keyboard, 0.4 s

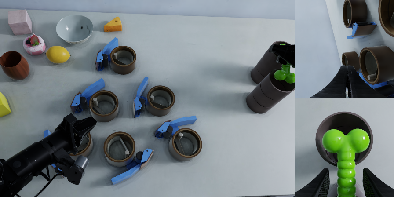R 464 539 428, 15 87 48, 95 1 -32, 41. L -96 569 221, 63 34 70, -26 94 -23, 1. Camera 704, 8 88 46, 100 -9 0

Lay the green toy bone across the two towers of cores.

R> a10 r55 s32 i5 l1 z55
